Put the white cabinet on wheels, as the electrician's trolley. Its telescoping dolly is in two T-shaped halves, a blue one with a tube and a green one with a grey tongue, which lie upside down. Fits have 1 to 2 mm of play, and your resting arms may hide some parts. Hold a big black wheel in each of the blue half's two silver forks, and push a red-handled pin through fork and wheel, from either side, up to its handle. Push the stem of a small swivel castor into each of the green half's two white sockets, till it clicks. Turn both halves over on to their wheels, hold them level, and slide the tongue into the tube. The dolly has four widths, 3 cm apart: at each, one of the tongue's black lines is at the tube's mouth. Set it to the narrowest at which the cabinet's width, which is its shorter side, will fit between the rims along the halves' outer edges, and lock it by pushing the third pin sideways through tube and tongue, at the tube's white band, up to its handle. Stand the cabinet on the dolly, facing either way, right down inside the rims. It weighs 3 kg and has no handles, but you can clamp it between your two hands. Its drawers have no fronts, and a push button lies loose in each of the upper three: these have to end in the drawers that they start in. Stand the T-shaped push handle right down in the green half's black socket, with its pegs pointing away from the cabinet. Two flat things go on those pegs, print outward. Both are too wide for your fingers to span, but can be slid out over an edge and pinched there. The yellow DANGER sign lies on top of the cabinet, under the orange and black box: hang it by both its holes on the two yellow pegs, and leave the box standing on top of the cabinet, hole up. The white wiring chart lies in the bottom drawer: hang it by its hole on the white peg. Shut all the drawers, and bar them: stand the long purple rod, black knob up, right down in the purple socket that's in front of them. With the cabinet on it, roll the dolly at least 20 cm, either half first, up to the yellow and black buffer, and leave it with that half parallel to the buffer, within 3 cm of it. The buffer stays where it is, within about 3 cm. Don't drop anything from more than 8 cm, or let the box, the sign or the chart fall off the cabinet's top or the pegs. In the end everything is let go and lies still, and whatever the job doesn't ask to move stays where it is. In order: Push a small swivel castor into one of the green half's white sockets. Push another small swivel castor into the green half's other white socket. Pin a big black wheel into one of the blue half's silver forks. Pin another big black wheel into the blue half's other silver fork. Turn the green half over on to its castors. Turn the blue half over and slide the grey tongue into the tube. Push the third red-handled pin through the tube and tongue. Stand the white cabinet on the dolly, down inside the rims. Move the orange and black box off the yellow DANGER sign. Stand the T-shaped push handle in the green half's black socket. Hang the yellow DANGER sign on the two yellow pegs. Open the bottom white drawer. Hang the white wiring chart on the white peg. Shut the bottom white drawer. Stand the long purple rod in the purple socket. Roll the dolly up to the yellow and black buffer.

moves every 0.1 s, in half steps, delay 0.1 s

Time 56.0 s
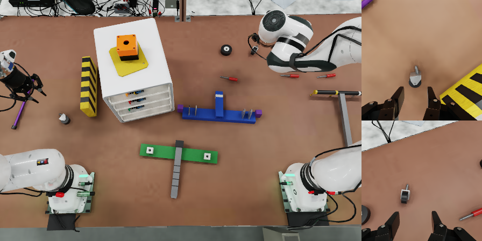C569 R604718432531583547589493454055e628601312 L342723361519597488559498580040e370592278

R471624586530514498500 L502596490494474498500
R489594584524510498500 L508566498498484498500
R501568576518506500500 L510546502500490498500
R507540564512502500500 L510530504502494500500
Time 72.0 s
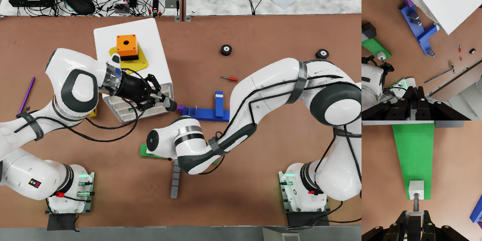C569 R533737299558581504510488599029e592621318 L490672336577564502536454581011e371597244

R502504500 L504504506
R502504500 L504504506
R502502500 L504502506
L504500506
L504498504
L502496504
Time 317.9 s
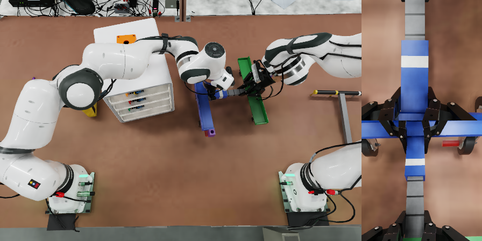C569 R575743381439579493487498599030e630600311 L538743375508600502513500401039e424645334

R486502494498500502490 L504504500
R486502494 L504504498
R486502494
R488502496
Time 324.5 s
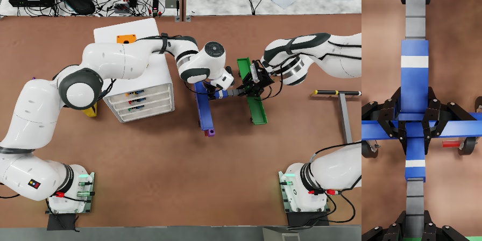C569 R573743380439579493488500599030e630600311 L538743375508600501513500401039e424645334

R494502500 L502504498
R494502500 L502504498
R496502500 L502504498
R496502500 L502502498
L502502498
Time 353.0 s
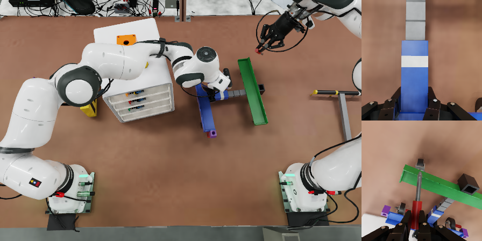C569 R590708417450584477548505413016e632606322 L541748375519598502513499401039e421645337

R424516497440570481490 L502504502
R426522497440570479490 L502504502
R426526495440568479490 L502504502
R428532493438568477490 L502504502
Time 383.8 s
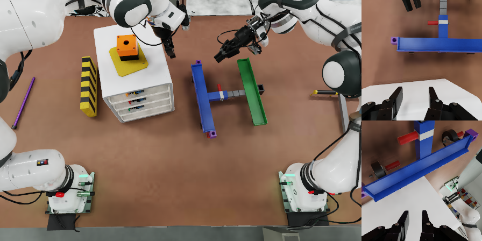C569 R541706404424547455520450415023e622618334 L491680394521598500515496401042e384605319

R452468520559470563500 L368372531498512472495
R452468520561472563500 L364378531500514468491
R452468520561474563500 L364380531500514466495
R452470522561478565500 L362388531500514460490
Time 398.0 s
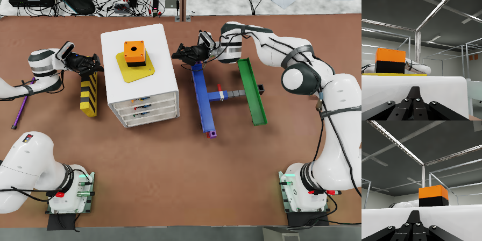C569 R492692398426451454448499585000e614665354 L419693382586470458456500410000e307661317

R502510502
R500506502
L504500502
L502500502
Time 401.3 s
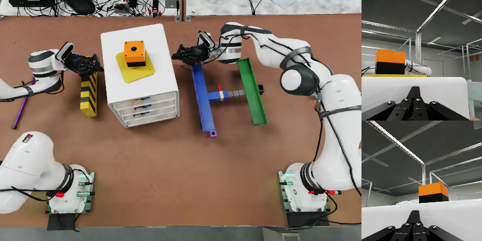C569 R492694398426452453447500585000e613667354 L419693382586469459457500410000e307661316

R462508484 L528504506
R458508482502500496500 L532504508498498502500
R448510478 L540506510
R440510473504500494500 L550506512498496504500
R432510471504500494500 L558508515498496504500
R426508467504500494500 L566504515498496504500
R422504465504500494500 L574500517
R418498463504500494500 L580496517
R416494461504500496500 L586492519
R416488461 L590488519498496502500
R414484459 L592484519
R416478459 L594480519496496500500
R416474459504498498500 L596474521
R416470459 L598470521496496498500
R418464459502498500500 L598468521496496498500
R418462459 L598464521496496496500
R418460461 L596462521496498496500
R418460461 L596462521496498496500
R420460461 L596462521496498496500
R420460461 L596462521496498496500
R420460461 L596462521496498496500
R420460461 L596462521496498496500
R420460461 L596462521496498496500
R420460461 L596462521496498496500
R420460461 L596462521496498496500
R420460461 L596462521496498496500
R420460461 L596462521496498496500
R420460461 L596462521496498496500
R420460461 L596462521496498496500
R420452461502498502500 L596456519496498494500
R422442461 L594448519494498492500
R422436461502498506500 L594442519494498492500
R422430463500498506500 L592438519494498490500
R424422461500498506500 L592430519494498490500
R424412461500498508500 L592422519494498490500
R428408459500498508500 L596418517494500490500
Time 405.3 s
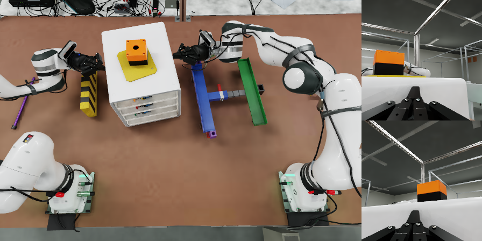C569 R493692398425453454447501585000e615663354 L423691382584468457455501411000e308662318

R445402435500502510500 L616416507492502492500
R447400436498502510500 L620418503492502492500
R447398436498502510500 L622418503490502492500
R447394438498500512500 L622416501490502490500
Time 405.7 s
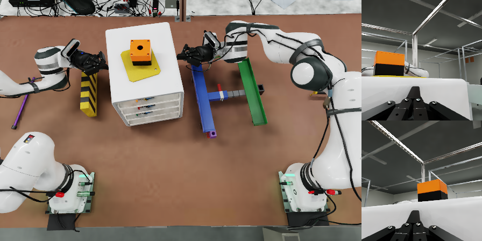C569 R498691395424454455449500586000e619657354 L427688381583467455453502412000e309662320

R447388438498500512500 L624412497490502488500
R438392445498500512500 L616416499490500490500
R436386445498498514500 L612412499488498488500
R426390451498498514500 L604416503490498490500
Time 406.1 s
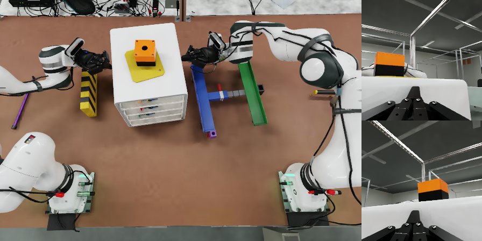C569 R503689392423454455449501586000e623650353 L431686380581466453451502413000e311661323

R428384451496496516500 L604412501488498488500
R422388457496498516500 L600416503490498488500
R424380459496496516500 L602410501488498488500
R422384465498498516500 L600416501488496488500
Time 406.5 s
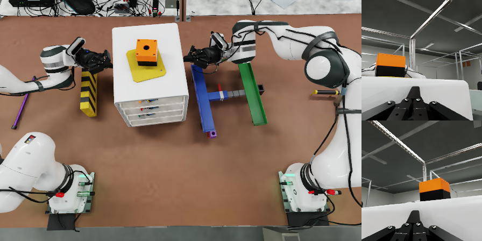C569 R505687390423454455448501586000e625646352 L433683380580463453450502413000e311661323

R420388469498498516500 L600422501490496490500
R422382469498496516500 L600418499490498490500
R420386469496496516500 L598422499490498490500
R418390471496498514500 L596424499490498492500
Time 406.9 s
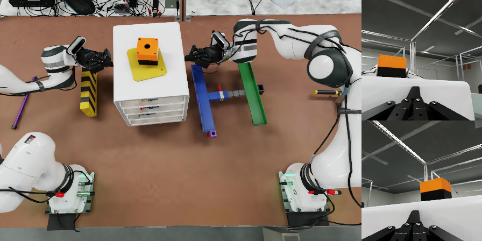C569 R506684389424454454448501585000e625644352 L434681380580461454451502413000e311662323

R418382471496496514500 L596418497490498490500
R418386473496496514500 L596422497490498492500
R418390473496496514500 L596424495490498492500
R418382473494496514500 L598418493490498490500
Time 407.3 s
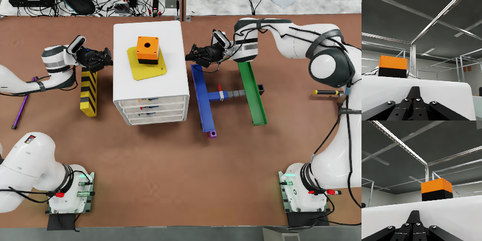C569 R506682388425454453447500585000e626643351 L434679380579459454451502413000e311662323

R416388475494496512500 L598420493490498490500
R418380473494494512500 L598412491490498488500e520494524
R418384475494494512500 L596418491490498490500e520492524
R416390477494496512500 L596424491492498492500
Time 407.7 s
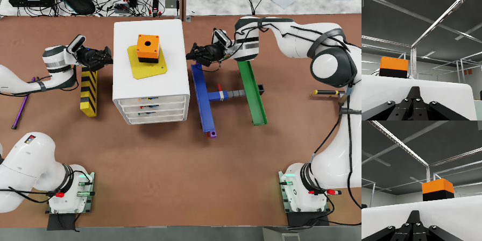C569 R507679387426453452446500584000e626642351 L435676380578456456451501413000e311663323

R418384475494496510500 L598422487492498492500
R420378475494494510500 L598416483492498492500
R420380475494494510500 L598420483492500492500
R418386477494496510500 L598428481494500494500
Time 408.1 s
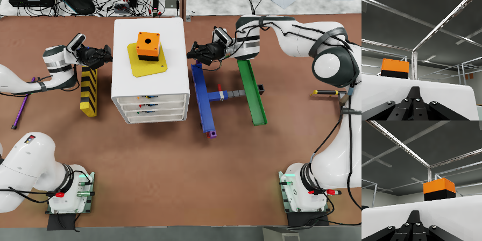C569 R508677387427452451445500583000e627640350 L435673381577453457452501413000e311663323

R418384477494496510500 L596426481494500494500
R420378475494496512500 L598418481492498492500
R420382477494496512500 L598422481494498494500
R422376477494496512500 L598416479494498492500
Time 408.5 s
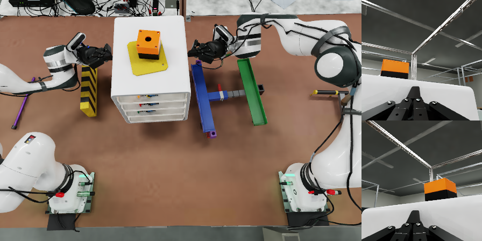C569 R509673386428452450443500582000e627638350 L436670380576450457451501413000e311662323

R422384479494496510500 L596426479494498496500
R426380479494498510500 L598424479494500496500
R432376477496500510500 L602420479
R440372477496502510500 L610418479e530476530
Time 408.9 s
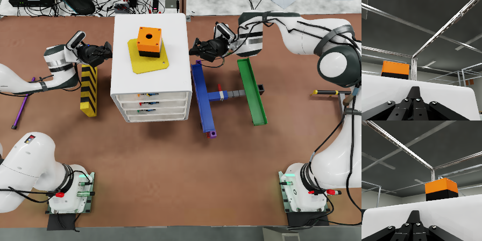C569 R510670385429452449442500581000e629636349 L437666380574448458452501413000e311662323

R448372478496502510500 L618416479496502500500e534472534
R454376480494502510500 L626422477
R458382482494502510500 L632430473
R462390486494502510500 L636440473
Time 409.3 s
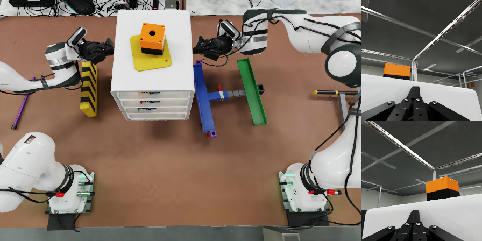C569 R514665383429453449442499581000e631632346 L441661380573446459452501412000e312662324

R462394490494502510500 L638446471498502506500
R462400492494502512500 L638452471
R462404492496502512500 L638454471
R462408492498502510500 L638456469
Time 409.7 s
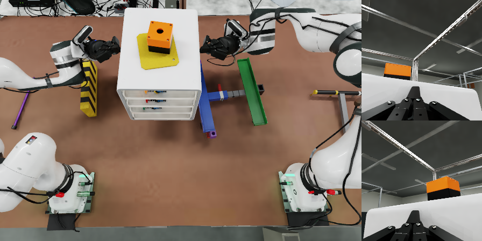C569 R520663382428452449442501581000e635628344 L448659380574446459451500413000e315661327

R462410492498500510500 L638456469
R462412490500500510500 L638454469
R462414490500500510500 L638452471
R462416490502500510500 L638450473
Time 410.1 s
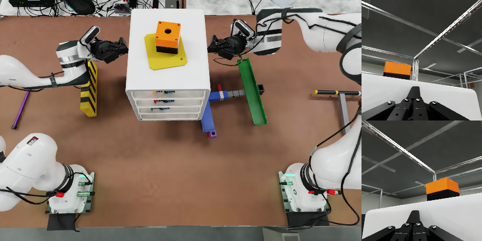C569 R527663383429451450442502582000e638626343 L455659379574447459451499413000e317661330

R462416490502500508500 L636450475
R462418488504500508500 L636450479
R462418486504500510500 L634448481
R460418486504498510500 L634448485
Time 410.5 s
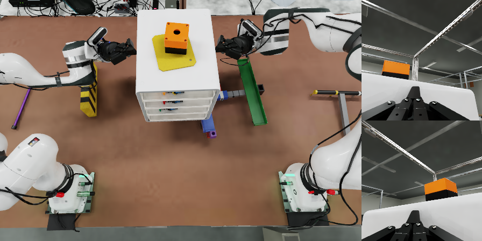C569 R535663383428451451443502582000e641625342 L462660378574447458450499413000e321661334

R460418484504498510500 L632446489
R460420484504498510500 L632444493
R460420484504498510500 L632444495
R462422482506498510500 L630442497500494496500
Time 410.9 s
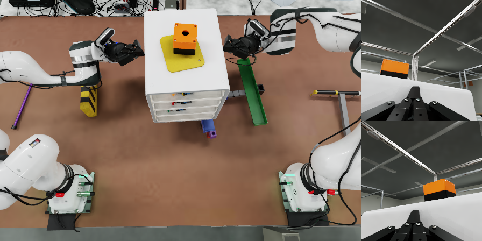C569 R542662383428450451443503582000e644623341 L469660376574448457449499414000e325661337

R462422482506496510500 L630442497500494496500
R462422480506496510500 L630442497500494496500e578490551
R460422480506496510500 L628440499498494496500e580488549
R460424480506496510500 L628440499498494496500
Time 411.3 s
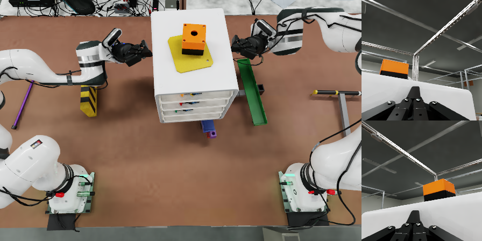C569 R549662383428450451443503582000e647622340 L476660376574448457450499414000e329662340

R460426480506496508500 L630444499
R460426482506498508500 L630448499
R462426482508498508500 L630448499
R462426482508496510500 L630448499
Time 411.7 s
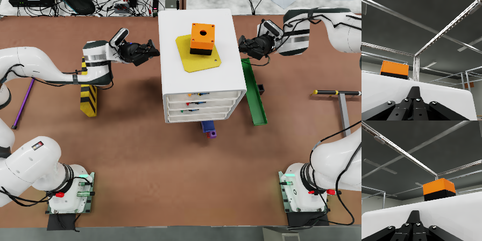C569 R555662383428450452443503582000e649621339 L483659376573447458450499414000e334661344

R462426482508496510500 L630446499500494500500
R460426482508496510500 L630444499500494498500
R460428482508496510500 L628442501500494498500
R462430482508496508500 L628442503498492498500e590488537
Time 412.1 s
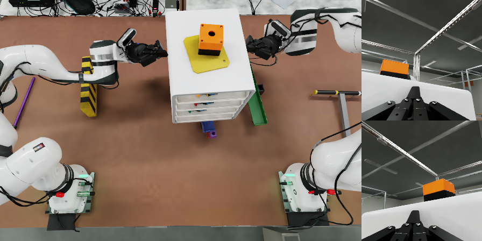C569 R563662383428450451443503582000e652620337 L490660375574448457449499414000e339662346

R462430482508496508500 L628440503498492498500e590488535
R462430482508496508500 L628440503498492498500
R462430482508494510500 L628444501500492498500
R464430482508494510500 L628444501500492498500
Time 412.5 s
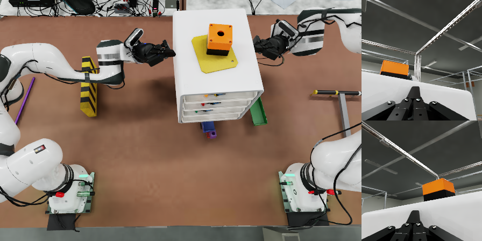C569 R570662382428450452443503582000e654620336 L497659375574447457449499414000e345662349

R464432484508494510500 L628444503500492498500
R462432484508496508500 L628444503498492498500
R462434486508496508500 L628444505498492498500
R462432484508494508500 L628442505498492498500e598488523
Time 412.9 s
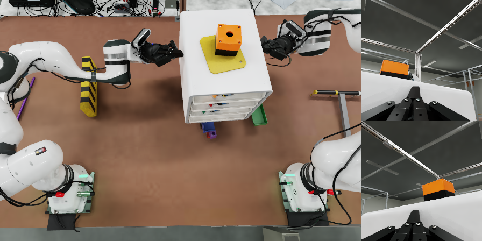C569 R577662382428450452443503582000e657619336 L504659375574448457449499414000e350662351

R462432484508494508500 L628442505498492498500e600488521
R462434484508494508500 L628442505498492498500
R464434484508494508500 L628440505500492498500
R464436486510494508500 L628440505500490498500
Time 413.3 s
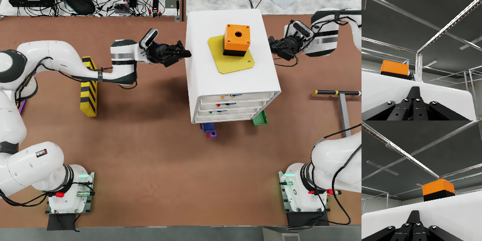C569 R584662382428450452443503582000e659619335 L511659375573447457449499414000e357662353

R464436486510494508500 L626442505498490498500
R452436488510494508500 L614442507498490498500
R446440490510492508500 L610446507498490498500e586488509
R442442489510492508500 L606446509498490498500e584488507
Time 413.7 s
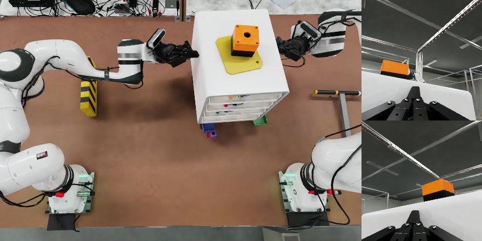C569 R590662381428450453444503582000e661619334 L518660374573448457449499414000e362663354

R442444491510492508500 L602446509498490498500
R438444493510492508500 L598444507498490498500
R438446495510492508500 L598442505500492498500
R438448497510492510500 L596444503500492496500
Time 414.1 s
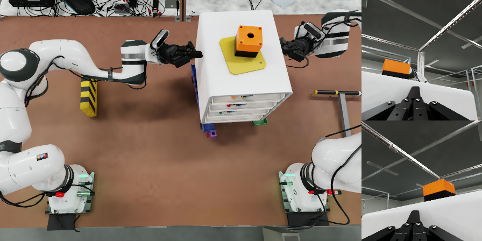C569 R594663381427450453444504582000e662619333 L521661375574448458450498414000e366663355

R438450497510492510500 L596444503500492496500
R438450499510492510500 L594444501498492496500
R432450501510492510500 L590440501498492496500
R430448503510492510500 L584438499498492496500e566486501
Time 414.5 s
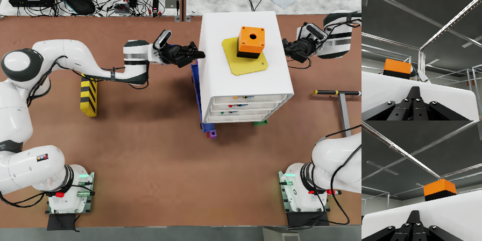C569 R596664380427451453444505582000e663619333 L523663376575448458450498413000e368663355

R428446503510492512500 L582434499498492496500
R426444503510492512500 L580432497500492494500
R426444503510492512500 L578430493500494496500
R424444505510492512500 L578428491500494496500
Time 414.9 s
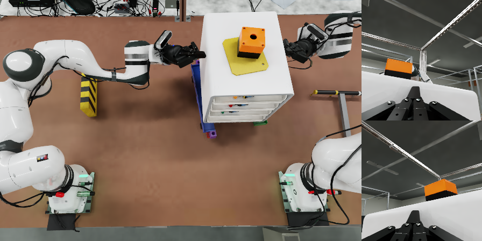C569 R597664380427451453444505582000e663619333 L524664377575448459451498413000e369664355

R424446505510492512500 L578428489500494496500
R424446505510492512500 L578428489500494496500
R424446505510492512500 L578428489500496496500
R424446505510492512500 L578430487500496496500
R424446505510492512500 L578430487500496496500
R424446507510492512500 L578430487500496496500
R500500500500500500500 L578428487500496496500
L578428487500496496500
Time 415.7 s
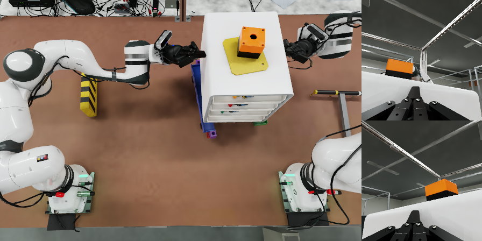C569 R597665380427451452443505582000e663619333 L524664377575448459451498413000e369664355

R498492504 L574428487500496496500
R488480508502500506500 L570420487500496494500
R490480510504500506500 L568424485502496496500e550480498
R494482514504502504500 L546462490
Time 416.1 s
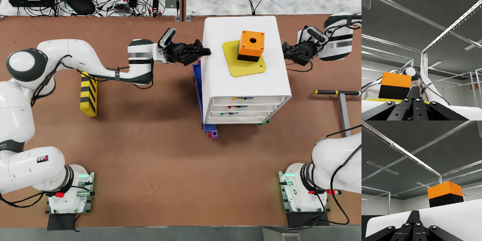C569 R598666378427451452442507581000e664619333 L530657376574446460451498413000e372664355

R494482516504504504500 L522492502504496502500
R492482516 L518496504504496502500e510488498
R494484514 L518496502504496502500
R494488510 L518496498504496502500
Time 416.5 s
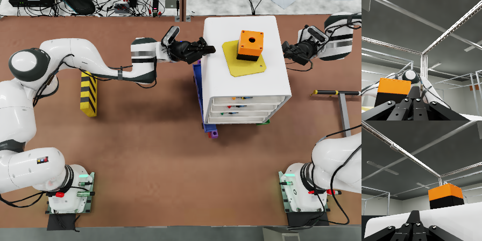C569 R598665379427451453443505582000e664619333 L531655376573445460451498413000e375663356

R496492506 L518496496
R498494502 L520496494
R498494502 L520494494
R498494500 L520494494
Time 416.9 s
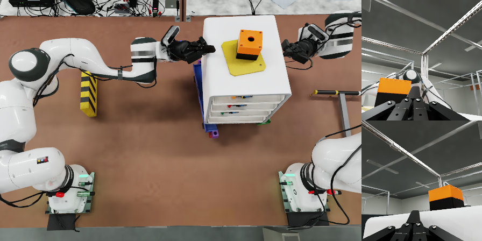C569 R597665380427451453444504583000e663619333 L531655377574445461452498412000e375663356

R498494500 L520494494
R498494500 L520494492
R498494500 L520494492
R508494500 L508496492
R516494500 L498496494
R518502508504504502500 L498508498
R520512514508508502500 L496518502504500500500
R520516516508508502500 L496518502
R518520516506508502500 L496526506
